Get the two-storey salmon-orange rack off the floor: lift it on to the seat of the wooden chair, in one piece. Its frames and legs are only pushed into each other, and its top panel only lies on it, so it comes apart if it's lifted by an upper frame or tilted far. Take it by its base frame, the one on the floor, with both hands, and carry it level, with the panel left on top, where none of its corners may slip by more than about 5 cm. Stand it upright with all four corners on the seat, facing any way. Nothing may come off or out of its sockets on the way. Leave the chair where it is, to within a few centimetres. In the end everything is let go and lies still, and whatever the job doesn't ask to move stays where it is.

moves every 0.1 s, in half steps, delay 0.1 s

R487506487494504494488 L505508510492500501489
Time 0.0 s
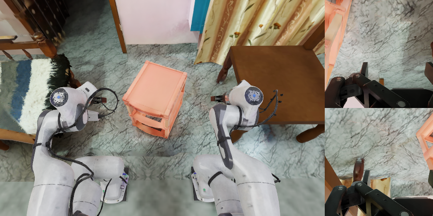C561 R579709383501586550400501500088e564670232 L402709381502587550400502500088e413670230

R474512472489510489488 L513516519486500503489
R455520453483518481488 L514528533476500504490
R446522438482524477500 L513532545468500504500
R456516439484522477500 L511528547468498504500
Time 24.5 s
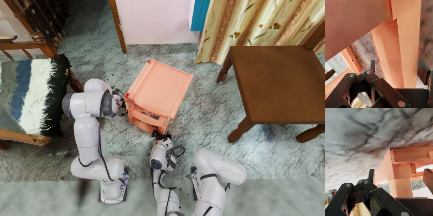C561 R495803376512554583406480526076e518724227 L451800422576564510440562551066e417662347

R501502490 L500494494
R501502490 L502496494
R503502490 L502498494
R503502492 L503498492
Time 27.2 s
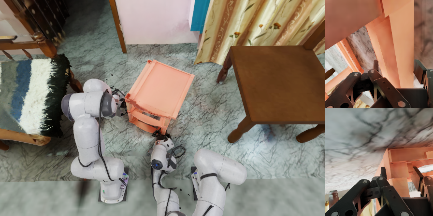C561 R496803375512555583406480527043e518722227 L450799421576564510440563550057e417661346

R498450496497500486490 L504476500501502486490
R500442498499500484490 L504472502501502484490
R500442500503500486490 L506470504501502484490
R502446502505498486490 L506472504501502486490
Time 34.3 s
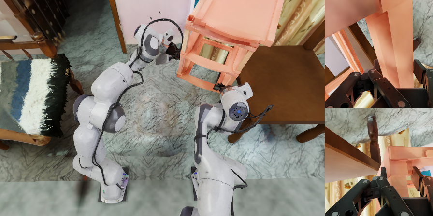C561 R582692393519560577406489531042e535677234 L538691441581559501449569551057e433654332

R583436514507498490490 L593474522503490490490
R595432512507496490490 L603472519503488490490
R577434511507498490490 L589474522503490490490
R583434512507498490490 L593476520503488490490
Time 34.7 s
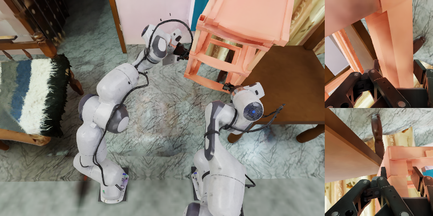C561 R593691393517560578405489529042e539672236 L547690440580559503447569550056e437655333

R588434510507496490490 L597478519503488488490
R596434508509496489490 L603478515503488488490
R606436507509494489490e530458532 L611478511503486488490
R608438507509494491490 L614480510503486488490
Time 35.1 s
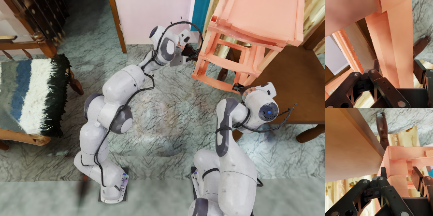C561 R604691393515561578404489527042e543667238 L558689438580560505446569548056e441658334

R610438507507494490490 L614480510503486488490
R584436510509496491490 L589480516503486488490
R582436509509494493490 L589482516503486488490
R586434508509494493490 L591484512503486488490
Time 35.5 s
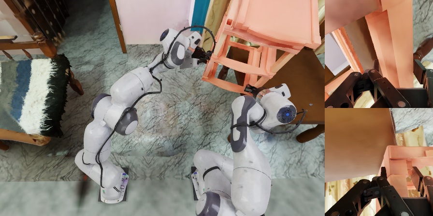C561 R618692391513561579403489524042e549663241 L570689435580560508444569547056e447661334

R596434502509492493490 L602486507503484488490
R580432503509494493490 L588484510503486488490
R584432502509494491490 L592488508503486488490
R586432500509494491490 L596492504505486490490
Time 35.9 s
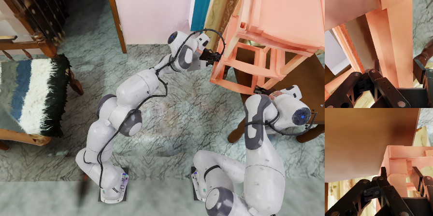C561 R629693390510560579403488521042e555659244 L579689432580559510443569544055e451663335

R592430498509492491490 L602496501505484490460
R601430493509490491490 L609502495507482490460
R605430489509490491490 L613504492507482490460
R607432487509490491490 L613506488507482490490
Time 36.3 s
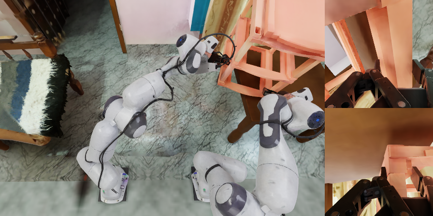C561 R641695388507560579402488518042e562657246 L589690428579560512441569542053e457667335

R579426493509492489490 L590502500507484490490
R579426491509492489490 L588502496507484488490
R581426485509490489490 L591504490507484488490
R592428478509488489490e550500505 L598504478507482488490
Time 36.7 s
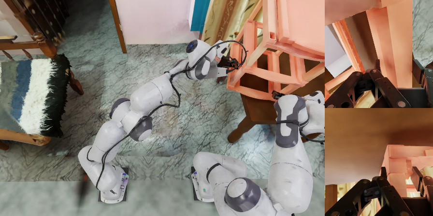C561 R653697385504561579402488514042e569655248 L600692423579560515440569540053e463671333

R573426483509490489490e538502501 L583502488507484488490
R574426475509490489490 L584502480509484489490
R572426469511490489490 L584504474509484489490
R581428459511490489490 L589504462509484491490
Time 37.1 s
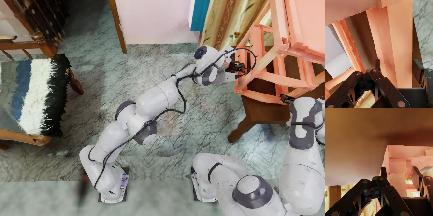C561 R663699380501561579401487511042e575655249 L608693416578560518438569537053e468674331

R568426466511490489490 L578504471509486489490
R563422460507490488490 L571504461505484490490
R557418456503488488490 L563506452501482490490
R549416457501486490490 L555504454499482490490
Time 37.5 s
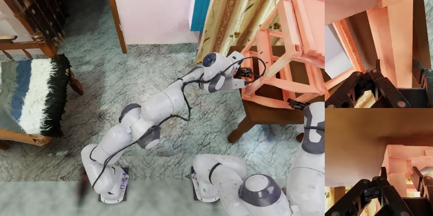C561 R672701374498561579401487508042e579655250 L616695408577561521436569534053e472676327

R547424459499488490490 L553514455499484490490
R538432464499490490490 L548522465499488492490
R532438472501492490490 L544528475501490492490
R528440478503494490490 L539526483501492492490
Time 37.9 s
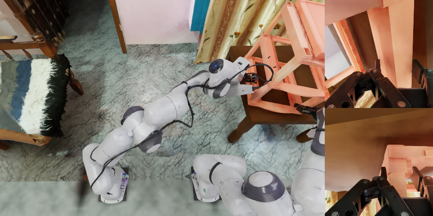C561 R677701367495565576401486505042e581655251 L621696400576562521435571528052e474676324

R523436484505494488490 L537522490503492492490
R521436491505494488490 L534522496505492492490
R518436497505494488490 L534520502505494492490
R518440499505494490490 L534524504505494492490
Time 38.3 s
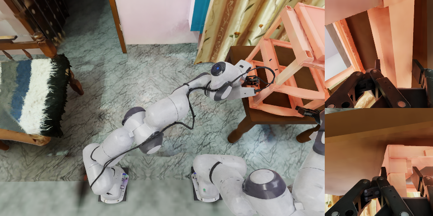C561 R679703364495567574401486505042e581654253 L622699397575563520434571525052e475676323

R518444499503494490490 L534528506503494492490
R520446499503496492490 L536532506503494492490
R518446497503496492490 L536532506503494492490
R516442497504498494490 L536528508503494492490
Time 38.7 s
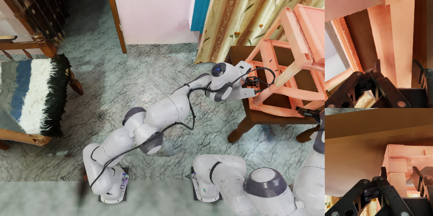C561 R680704364495568573401488504042e582654253 L623700396575563519434571525052e475677323

R514438499504498494490 L533524510503494490490
R514438497506498494490 L533522510503494490490
R512438497506498494490 L533522510503494490490
R512438497506498494490 L531522510503494490490
R512438497506498494490 L531522510503494490490
R512438497506498494490 L531522510505494490490
R512438497506498494490 L531522510505494490490
R512440497506498494490 L531522510505494492490
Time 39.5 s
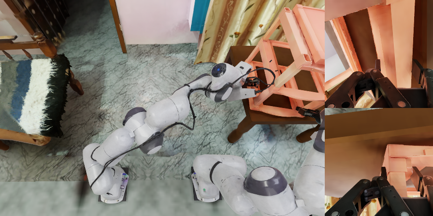C561 R681704364495569572401489504042e582654254 L623701396575563519434571524052e475677323

R510444499506498496490 L531524512505496492490
R506452500508500497490 L529526514506496494490
R504460502508500497490 L527530518508498495490
R502464502508500497490 L525532518508498495490
